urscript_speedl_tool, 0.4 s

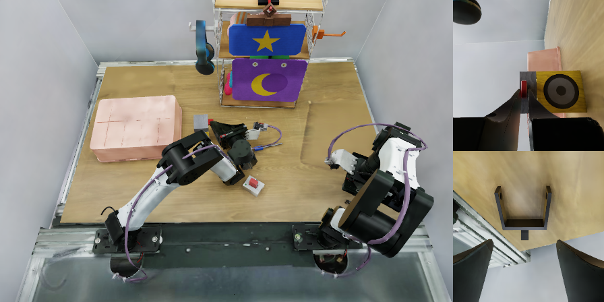R 416 787 300, 0 100 0, 44 0 90, 82. L -59 779 545, -44 -3 90, -4 100 1, 7. Camera 861, -2 87 49, 100 2 0

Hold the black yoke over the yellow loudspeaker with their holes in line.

speedl(in_tool([0.000, 0.000, 0.000, 0.00, 0.00, 0.00]), a=5) # right
rq_move(1) # right
speedl(in_tool([0.002, 0.001, 0.000, 0.01, 0.01, -0.01]), a=5) # left
rq_move(131) # left
